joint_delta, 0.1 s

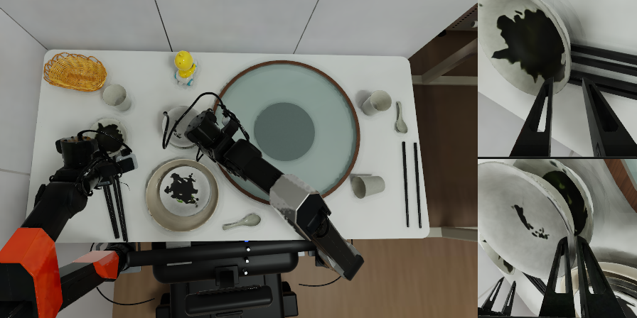R joints 52 135 -119 39 0 90, 342 83 76, 37 44 -82, -53 -62 -58, 6. L joints -3 90 -47 20 5 80, 289 343 66, 47 9 -88, -86 -15 -48, 25. Camera 150 7 853, 17 -5 -98, -1 -100 5

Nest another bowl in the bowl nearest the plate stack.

R501496530475500501494 L500500500500500500501
